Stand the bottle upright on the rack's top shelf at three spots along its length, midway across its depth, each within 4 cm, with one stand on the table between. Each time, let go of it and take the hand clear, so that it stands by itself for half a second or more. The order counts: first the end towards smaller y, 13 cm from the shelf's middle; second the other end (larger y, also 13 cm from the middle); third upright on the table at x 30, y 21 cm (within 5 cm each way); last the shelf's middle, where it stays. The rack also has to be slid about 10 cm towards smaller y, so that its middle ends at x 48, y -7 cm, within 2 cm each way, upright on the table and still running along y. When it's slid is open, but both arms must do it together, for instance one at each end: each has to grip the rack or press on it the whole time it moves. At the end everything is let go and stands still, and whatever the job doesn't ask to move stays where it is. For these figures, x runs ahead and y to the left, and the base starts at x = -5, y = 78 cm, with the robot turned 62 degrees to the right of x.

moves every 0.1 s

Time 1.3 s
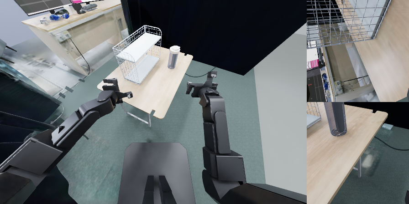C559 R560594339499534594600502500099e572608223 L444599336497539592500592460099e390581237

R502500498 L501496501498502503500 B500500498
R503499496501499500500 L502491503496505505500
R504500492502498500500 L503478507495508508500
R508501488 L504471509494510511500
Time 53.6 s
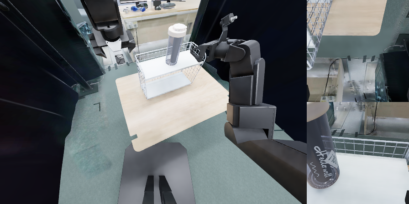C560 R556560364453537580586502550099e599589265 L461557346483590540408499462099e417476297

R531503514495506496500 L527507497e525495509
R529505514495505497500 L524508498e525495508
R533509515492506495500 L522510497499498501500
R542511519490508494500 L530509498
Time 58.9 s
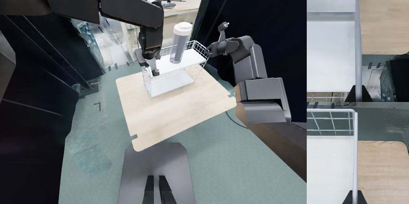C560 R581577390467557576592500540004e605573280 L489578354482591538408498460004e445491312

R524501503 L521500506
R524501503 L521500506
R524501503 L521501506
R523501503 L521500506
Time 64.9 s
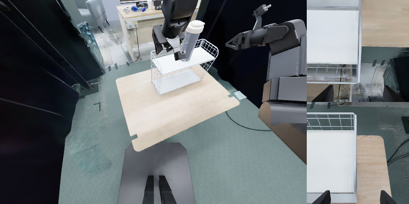C560 R602562380468558575592500539049e617566273 L508557351483591539408500460050e462476306

done
